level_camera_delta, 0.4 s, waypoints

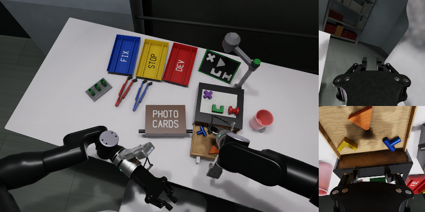R 217 765 213, 12 87 47, -95 -3 31, 49. L 32 687 -29, 76 1 -65, -57 -46 -68, 20. Camera 855, 0 93 37, 100 0 0

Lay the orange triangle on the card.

R499538436448518518499 L500500500500500500501
